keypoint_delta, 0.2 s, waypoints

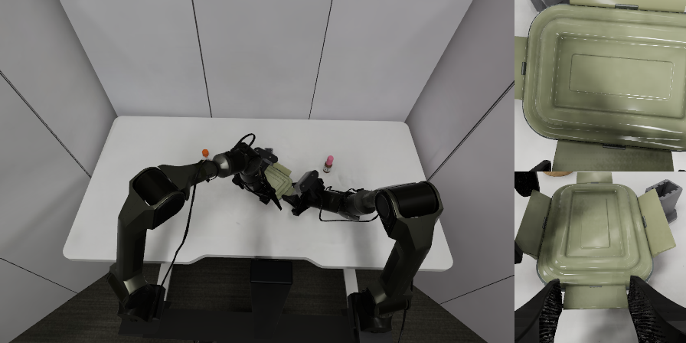R 105 839 485, -66 55 51, 61 0 79, 46. L -4 838 485, 10 99 12, 80 -1 -60, 83. Camera 910, 0 83 56, 100 0 0

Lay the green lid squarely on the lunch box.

R500507497505497508491497492 L500505498491500510509498497
